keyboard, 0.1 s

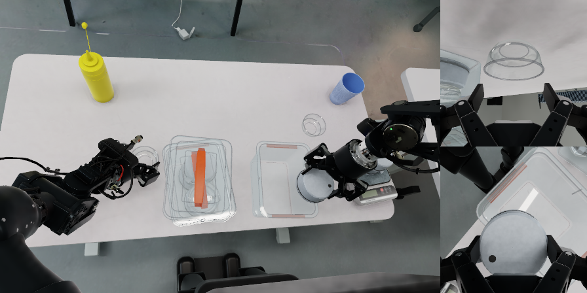R 366 674 172, -18 97 -18, -71 0 70, 83. L -74 796 266, 42 70 57, -81 1 59, 87. Camera 851, 16 92 35, 99 -17 0

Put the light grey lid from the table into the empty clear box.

R> a7 s1 x11
